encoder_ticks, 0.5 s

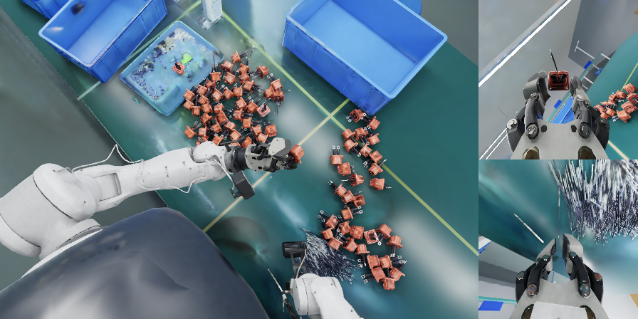R joints -2 -33 -34 -119 -19 20 58, 249 -224 38, 0 0 -100, 79 -62 0, 11. L joints 81 -72 -62 -87 123 25 43, 431 50 300, 55 -64 53, -1 -64 -77, 42. Camera 203 -10 1034, 17 19 -97, 74 -68 0
2022,1667,1662,690,1836,2275,2705,11,2968,1225,1339,1054,3448,2333,2539,42

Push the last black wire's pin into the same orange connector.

1985,1639,1658,732,1834,2283,2672,12,2968,1225,1339,1054,3448,2333,2539,0
